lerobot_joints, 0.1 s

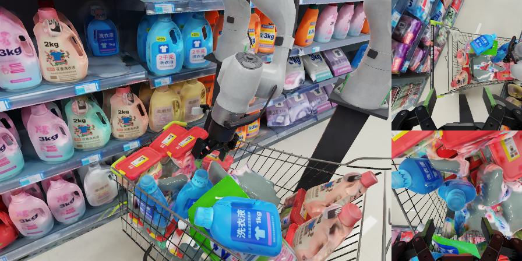R joints 42 50 -15 -113 8 164 140, 546 -47 901, 11 -13 -99, -90 40 -15, 88. L joints 5 -62 7 -160 1 125 9, 349 342 1405, 48 0 -88, 2 -100 2, 88. Camera 1058 193 1454, -68 -40 -61, -56 83 8
{"right_j1.pos": 41.8, "right_j2.pos": 50.0, "right_j3.pos": -15.0, "right_j4.pos": -112.7, "right_j5.pos": 8.0, "right_j6.pos": 163.7, "right_j7.pos": 139.9, "right_grip.pos": 100, "left_j1.pos": 5.4, "left_j2.pos": -62.5, "left_j3.pos": 6.7, "left_j4.pos": -160.0, "left_j5.pos": 1.1, "left_j6.pos": 125.4, "left_j7.pos": 8.8, "left_grip.pos": 100}

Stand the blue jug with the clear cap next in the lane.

{"right_j1.pos": 39.1, "right_j2.pos": 51.5, "right_j3.pos": -13.0, "right_j4.pos": -112.1, "right_j5.pos": 8.7, "right_j6.pos": 165.7, "right_j7.pos": 137.8, "right_grip.pos": 100, "left_j1.pos": 5.4, "left_j2.pos": -62.5, "left_j3.pos": 6.7, "left_j4.pos": -160.0, "left_j5.pos": 1.1, "left_j6.pos": 125.4, "left_j7.pos": 8.8, "left_grip.pos": 100}
